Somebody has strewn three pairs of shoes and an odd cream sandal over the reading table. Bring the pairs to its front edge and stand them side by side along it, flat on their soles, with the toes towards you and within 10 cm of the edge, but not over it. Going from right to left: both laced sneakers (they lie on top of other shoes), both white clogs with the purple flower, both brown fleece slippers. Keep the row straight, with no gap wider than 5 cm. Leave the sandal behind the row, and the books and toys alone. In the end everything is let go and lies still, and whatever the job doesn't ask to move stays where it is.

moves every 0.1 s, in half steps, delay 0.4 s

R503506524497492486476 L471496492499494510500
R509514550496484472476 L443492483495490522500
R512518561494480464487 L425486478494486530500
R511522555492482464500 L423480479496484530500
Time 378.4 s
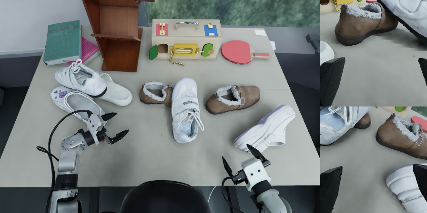C563 R560643285472535589586468540081e564634199 L466650312579523557559493420081e435640239

R508516540492488472500 L441482483497486522500
R508512540492488474500 L441480481497486524500
R511510543494486470500 L431478478496484528500
R510506539494490474500 L439480482496486526500
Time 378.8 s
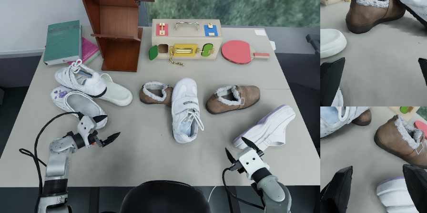C563 R561645293469542585575456549058e569633207 L457650308572536560564499423081e431637235

R510506537494488472500 L439476482496484526500
R511502543492486468500 L431476478494482530500
R512500535494490472500 L441478481496484526500
R512502533494490472500 L439474484498482526500
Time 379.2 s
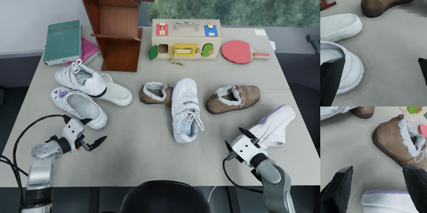C563 R562647300470551581562446557057e574630217 L446647304560549564569508428081e425631230

R512500537494488466500 L429472478496480532500
R512494533496490472500 L439476482496484528500
R516498531492492470500 L439472482496482528500
R516494537492490466500 L430470476494478532500
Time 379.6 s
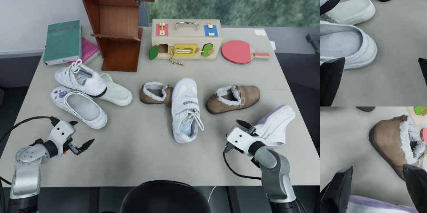C563 R563648307473559576548440564057e577626225 L436644300547559566573516434081e422625226

R516490531496492472500 L443476481496482526500
R518496527494492470500 L466482494501490514500
R520490533492490464500 L482490499502496506500
R521482543491490456500 L486494499500496504500
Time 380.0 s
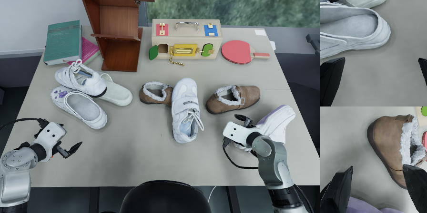C563 R564648312478567571532436570057e578623232 L427641296530569566575525439081e420620223

R524490539489490455500 L486496499
R524494537489490455500 L486496499
R522492537487490455500 L488498499
R520490539487492455500 L494498500
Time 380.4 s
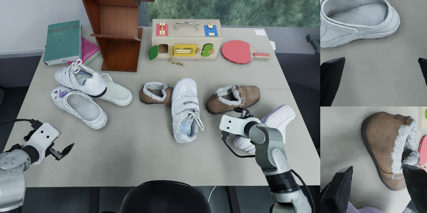C563 R565648318486574566513435575057e577619240 L423638294522571567576530442081e420617221

R520492537489494457500
R520492525494496468500
R517494521497498478500
R511492521499498484500
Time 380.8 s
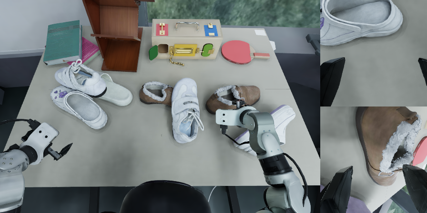C563 R567648324502580559490441580057e574616249 L421638294520571567576531443081e420617221

R507490524501498486500
R509488523501500486500
R508486526503500486500
R508486526503498486500
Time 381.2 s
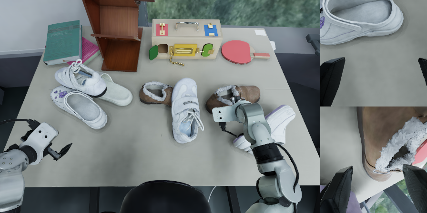C563 R569650327514583554477450583057e570615255 L421638294520572567576531443081e420617221

R507486522503498488500
R505482518504500494500
R503478514506500498500
R501474514506500500500
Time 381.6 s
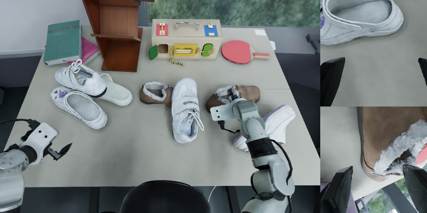C563 R570652330520583552472454584057e567614258 L421638294520572567576531443081e420617221

R499474514508500500500
R499474514508502500500
R499482510
R498486506
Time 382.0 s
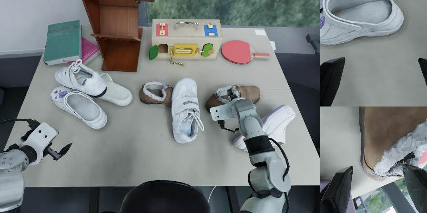C563 R571653330523583550470457585057e566614260 L421638294520572567576531443081e420617221

R498492504
R498496502
hold
hold
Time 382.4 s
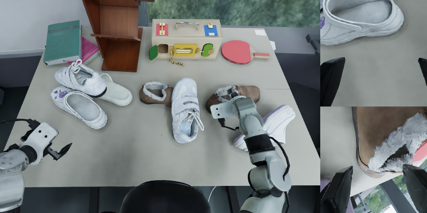C563 R571651332524582552470455584057e566614260 L421638294520572567576531444081e420617221

hold
hold
R503518510
R505536518498498500500
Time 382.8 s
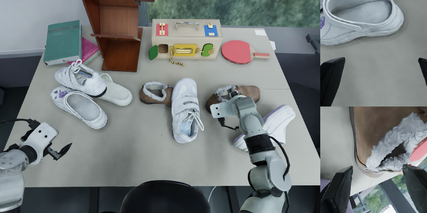C563 R571650332523581553470454584057e565614260 L421638294520572567576531444081e420617221

R509544517
R515542509
R512534505
R510530505
R506522504
R506516502
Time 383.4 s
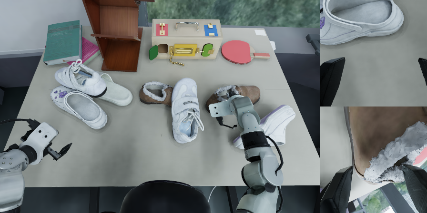C563 R571655335522582553470454583057e562614263 L421638294520572567576531444081e420617221

R504508500500498498460
R502506500500498498460
R500504498498498498460
R496508496496498498474
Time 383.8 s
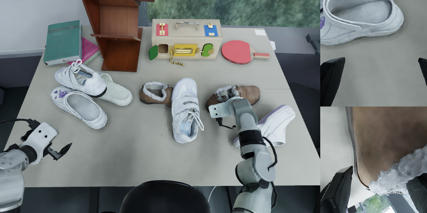C563 R572659336522582553470454584057e559615265 L421638294520572567576531444081e420617221

R502506496498500498484
R504502500500500498487
R502502500500500500487
R502502500500500500487
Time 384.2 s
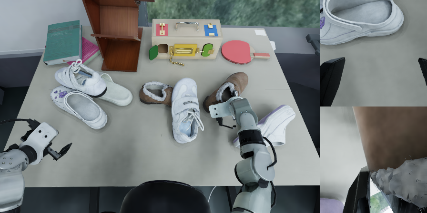C563 R572660336522582553470454583016e559615265 L421638294520572567576531444081e420617221

R500482498
R502464498
R496440498498490498490
R490424497496482496490
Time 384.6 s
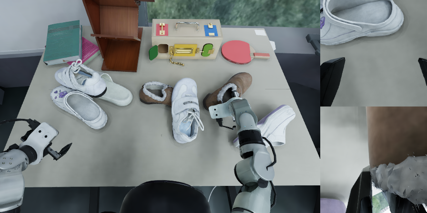C563 R573660336523582553469454583014e559615265 L421638294520572567576531444081e420617221

R488440503500484498490
R484470503500490502490
R488490503
R492490504
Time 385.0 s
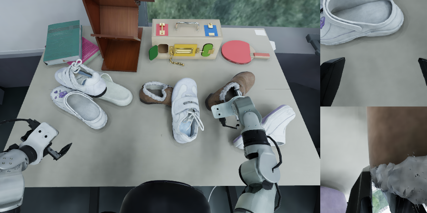C563 R574655335524583551466458584014e561613264 L421638294520572567576531444081e420617221

R492488506
R494488506
R496490506
R498494504
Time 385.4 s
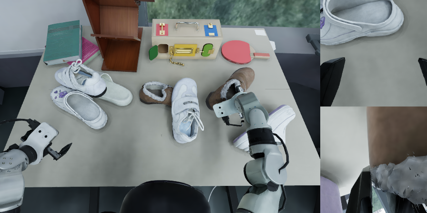C563 R573650334522583551461460583014e562610263 L421638294520572567576531444081e420617221

hold
hold
hold
hold
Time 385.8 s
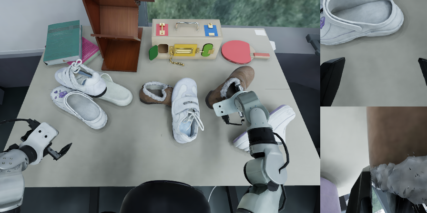C563 R573649335521583552461459582014e562610264 L421638294520572567576531444081e420617221

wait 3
R497486490494488492490
R495472480487474485490
R492464472483466479490
R492468466481464477490
R490468465481462477490
R488466465483462477490
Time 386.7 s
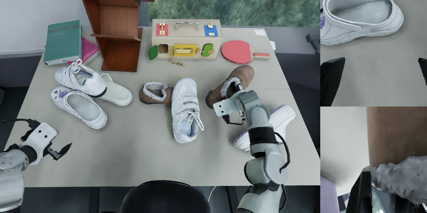C563 R572647334520583552458460581014e563609263 L421638294520572567576531444081e420617221

R484464465485460479490
R482466463485460479490
R478466463487460481490
R474466465489460481490
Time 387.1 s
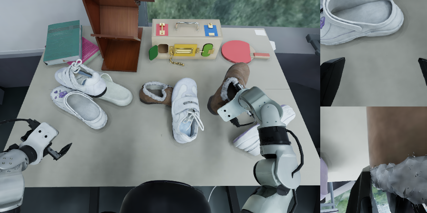C563 R571640330520585548436474573014e566604262 L421638294520572567576531444081e420617221

R466466466491458483490
R460468468491458485490
R452472469493458486490
R448474471495458488490
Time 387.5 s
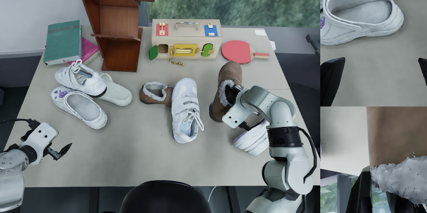C563 R567632324519586547418487556014e568599260 L421638294520572567576531444081e420617221

R440480471495456490490
R432482474495456490490
R426490476495458490490e492478502
R422496477496458492490e490478505
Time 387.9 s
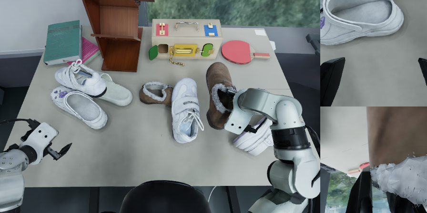C563 R559625319514586549406497533014e568596259 L421638294520572567576531444081e420617221

R451508481494474494490
R451514481494476494490
R437512480496472494490
R443508481496474496490
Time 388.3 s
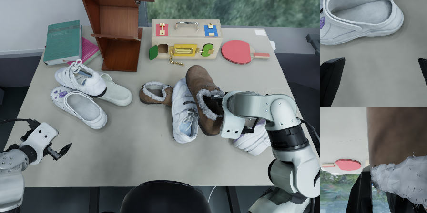C563 R546621315505585552400502506014e567593259 L421638294520572567576531444081e420617221

R443512481496474496490
R439518482496474494490e481490513
R439520482496474494490e479490513
R441528481494476492490
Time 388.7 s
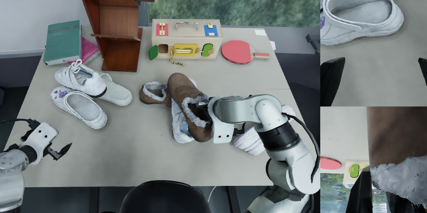C563 R535621312498586550401505487014e565591260 L421638294520572567576531444081e420617221

R443538483494478492490
R439536484496476492490
R441540483498478492490
R445548481495480490490
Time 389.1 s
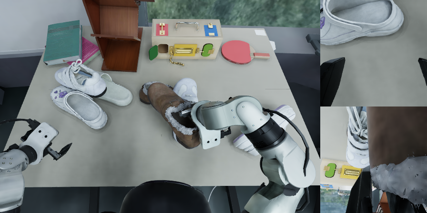C563 R523623308490588547405507468014e561590263 L421638294520572567576531444081e420617221

R445554481495480490490
R467540490496488494490
R471544492498490494490
R467552490497488490490
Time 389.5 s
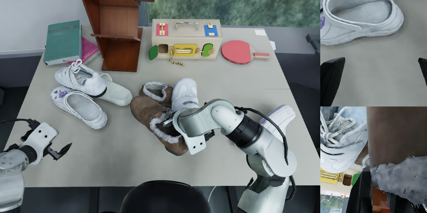C563 R511629304486589543413510452014e555592267 L421638294520572567576531444081e420617221

R453564481495484488490
R471546490498490492490
R484542495500496494490
R486542497500496494490
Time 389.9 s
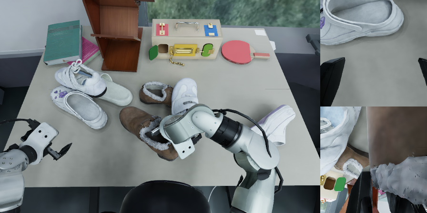C563 R502636301485590540419512442014e550595270 L421638294520572567576531444081e420617221

R481546491500494494490
R486540495500496494490
R494530498500498494490
R496528498
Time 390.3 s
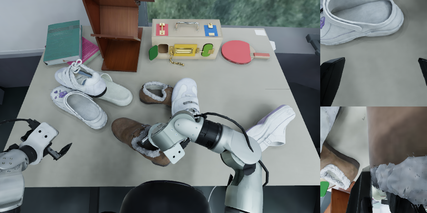C563 R495643298485591538426515435014e544598272 L421638294520572567576531444081e420617221

R500528500
R502528500
R502526500
R502526500500502498490
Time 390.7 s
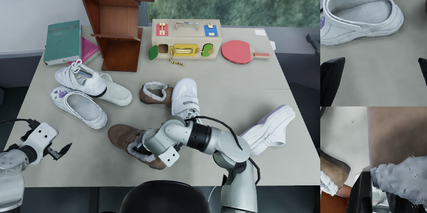C563 R492648296485592537429516431014e540601273 L421638294520572567576531444081e420617221

R500526500
R502522500
R504516500
R504512500
